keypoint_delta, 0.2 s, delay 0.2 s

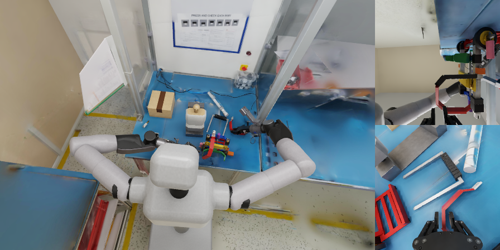R 311 1151 665, -58 74 34, 71 25 66, 21. L 64 995 438, 97 12 -21, 22 -1 98, 16. Camera 1173, 1 85 52, 100 -1 0

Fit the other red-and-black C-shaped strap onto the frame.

R497503503515505512485495484 L500500500499500496501500505
